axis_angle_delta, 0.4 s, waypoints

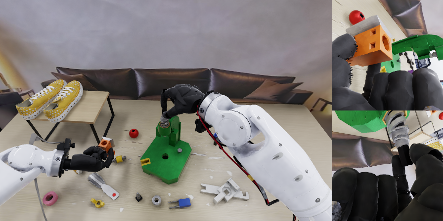R 490 -2 298, -4 79 -62, -100 -6 0, 15, tips -37 -136 193, -18 -151 190, -42 -128 96, -29 -131 86, -8 -124 83. L 478 224 106, 85 -19 -50, -23 -97 0, 29, tips -16 133 201, -10 166 186, -28 134 93, -16 135 89, 2 128 78. Camera 83 -17 686, 72 1 -69, 1 -100 -1

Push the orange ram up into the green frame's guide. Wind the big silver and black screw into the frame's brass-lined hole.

right position: -0.1 0.0 -0.3; rotation: 0.02 0.00 -1.00 16.9; gripper: 0.0; thumb: 0.0 -0.1 0.0; index: 0.0 0.0 0.0
left position: 0.0 0.0 0.0; gripper: 0.0; thumb: 0.0 0.1 0.0; index: 0.0 0.0 0.0
